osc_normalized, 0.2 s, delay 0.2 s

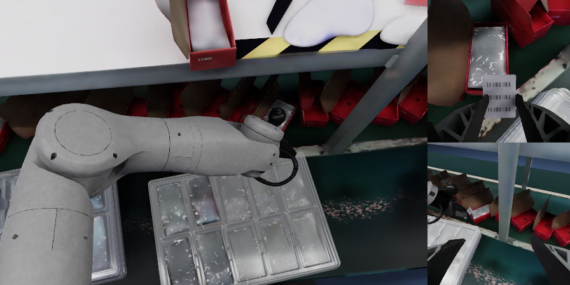R 251 -402 353, 74 33 -59, 38 -92 -3, 82. L 449 -150 94, 42 -32 -85, -60 -80 1, 35. Camera 109 30 877, 40 -3 -92, -9 -100 0

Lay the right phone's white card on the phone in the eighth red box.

[0.000, 0.000, 0.000, 0.000, 0.000, 0.000, -1.00, 0.140, -0.065, -0.060, 0.000, 0.000, 0.000, 1.00]
